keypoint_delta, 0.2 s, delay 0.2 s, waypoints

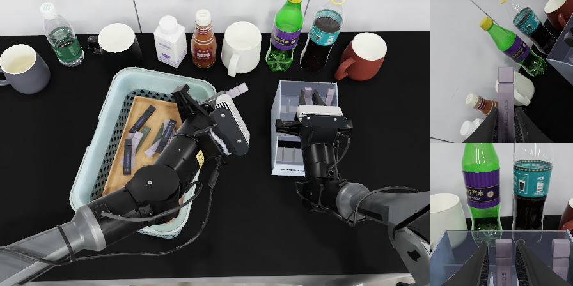R 199 722 423, 0 14 99, 100 2 0, 20. L 19 595 339, 40 36 84, 50 69 -53, 13. Camera 856, 1 91 41, 100 -1 0

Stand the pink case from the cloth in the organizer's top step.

R514478500485529491474543492 L500500500497496503502503497
